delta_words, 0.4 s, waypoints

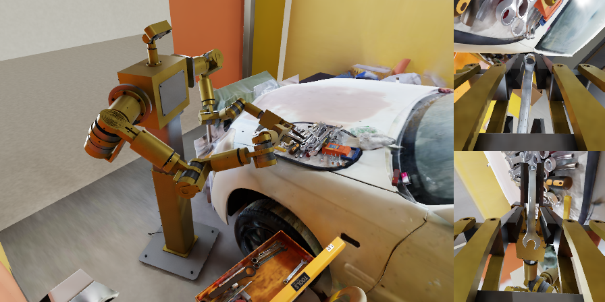R 274 642 1081, 43 42 80, -44 87 -22, 25. L 350 685 1097, 73 20 -66, 50 -81 31, 15. Camera 787, 0 56 83, 100 0 0

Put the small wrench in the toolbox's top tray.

R right 0 tipaway 0 close 25 L right 0 open 25
